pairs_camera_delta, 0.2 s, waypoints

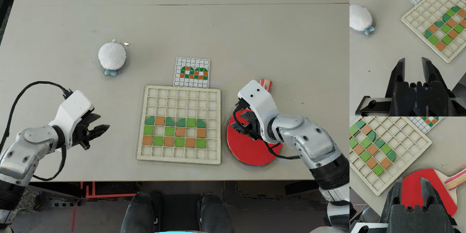R 162 11 647, -43 -11 89, 75 -60 28, 33. L -182 14 633, 52 -23 82, 71 64 -28, 32. Camera 678, 0 -38 -93

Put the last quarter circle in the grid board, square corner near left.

R: position x=+43 y=-2 z=-12 rotation rx=+6.5 ry=-5.0 rz=-1.2 grip=-1 | L: rotation rx=+0.1 ry=-0.1 rz=+0.1 grip=+1
